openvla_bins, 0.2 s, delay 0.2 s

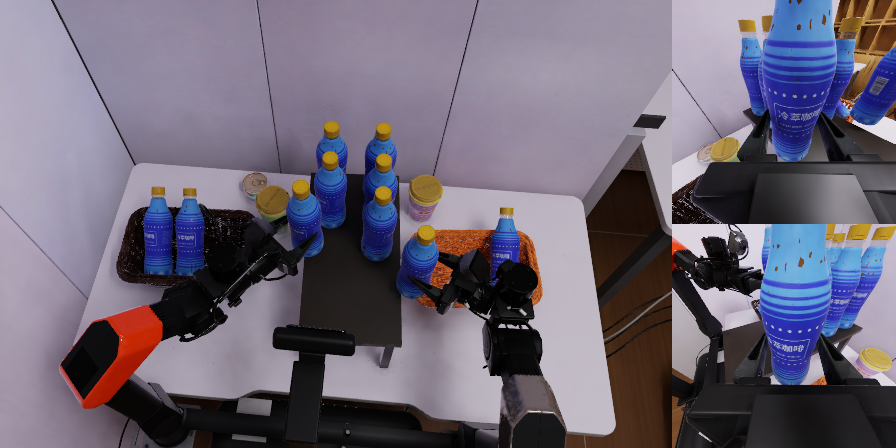R 156 77 1066, -86 -44 26, 51 -74 44, 60. L -63 5 1099, 72 -60 34, 69 62 -36, 59. Camera 1262, 0 -51 -86

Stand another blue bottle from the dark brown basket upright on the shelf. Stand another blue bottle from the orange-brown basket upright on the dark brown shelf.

128 128 128 128 128 128 125 132 130 136 128 128 128 119
